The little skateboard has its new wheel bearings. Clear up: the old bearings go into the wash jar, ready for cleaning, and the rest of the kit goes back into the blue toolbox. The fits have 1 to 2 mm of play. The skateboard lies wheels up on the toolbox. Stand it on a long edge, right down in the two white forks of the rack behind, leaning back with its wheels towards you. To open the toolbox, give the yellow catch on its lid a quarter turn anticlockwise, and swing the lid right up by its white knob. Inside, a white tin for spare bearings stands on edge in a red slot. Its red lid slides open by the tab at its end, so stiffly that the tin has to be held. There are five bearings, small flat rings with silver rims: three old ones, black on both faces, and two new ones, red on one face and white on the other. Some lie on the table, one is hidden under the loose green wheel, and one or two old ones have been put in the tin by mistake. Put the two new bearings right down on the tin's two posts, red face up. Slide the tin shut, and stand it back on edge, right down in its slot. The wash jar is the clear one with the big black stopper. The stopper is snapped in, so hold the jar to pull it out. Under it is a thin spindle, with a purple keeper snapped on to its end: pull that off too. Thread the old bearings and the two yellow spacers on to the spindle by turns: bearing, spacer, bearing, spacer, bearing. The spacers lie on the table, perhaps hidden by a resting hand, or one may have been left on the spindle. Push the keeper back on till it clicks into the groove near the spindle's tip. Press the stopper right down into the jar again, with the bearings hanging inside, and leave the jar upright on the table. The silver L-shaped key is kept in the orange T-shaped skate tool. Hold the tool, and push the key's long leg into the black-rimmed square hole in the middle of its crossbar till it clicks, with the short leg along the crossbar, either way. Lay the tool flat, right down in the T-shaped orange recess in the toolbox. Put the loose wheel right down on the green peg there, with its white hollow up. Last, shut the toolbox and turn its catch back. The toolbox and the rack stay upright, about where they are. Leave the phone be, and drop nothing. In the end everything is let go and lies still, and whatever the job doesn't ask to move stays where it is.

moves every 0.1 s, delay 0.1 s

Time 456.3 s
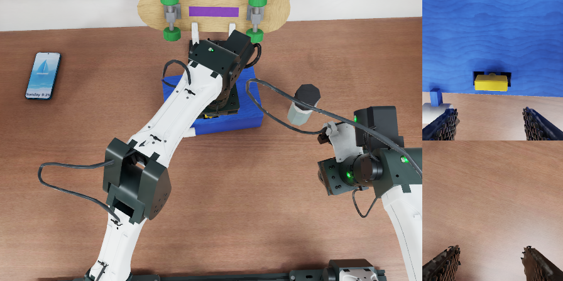C569 R563684302493596526596499530047 L499694345493599513599505515051

L499491500500501495500
L499491500500501495500
L499491500500501496500
L499489501501501496500
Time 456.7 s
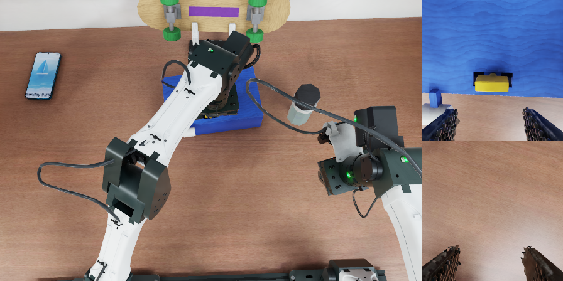C569 R563684302493596526596499530047 L499695345494599512599504515051

L500489500502501497500
L501490500502501498500
L500495500
hold
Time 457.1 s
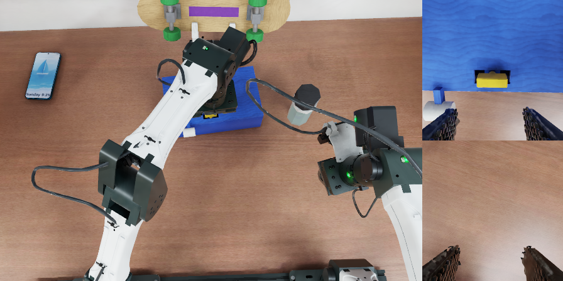C569 R563684302493596526596499530047 L499691345497599514599501514051

L500502500
L500502500
L500502500
L500502500
L500502500
L500502500
L500502500
L500502500
L500502500
L500502500
L500502500
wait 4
L499508502
L499514504499501500500
L498518504
